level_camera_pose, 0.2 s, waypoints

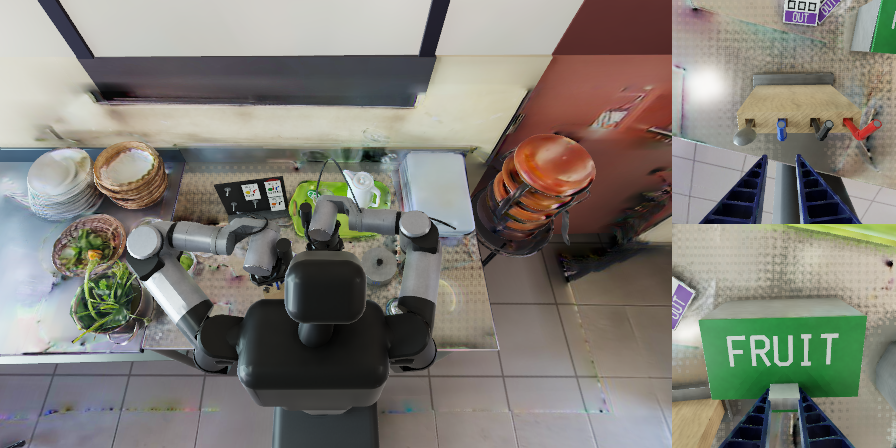R -13 1217 502, -1 100 1, 98 1 20, 22. L -163 1093 375, -2 100 7, 96 0 28, 25. Camera 1309, 1 88 47, 100 -2 0
R497804376499600501598501520022 L459773344498600507596500528025

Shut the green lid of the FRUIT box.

R497804375499600501598501520036 L459773344498600507596500528024
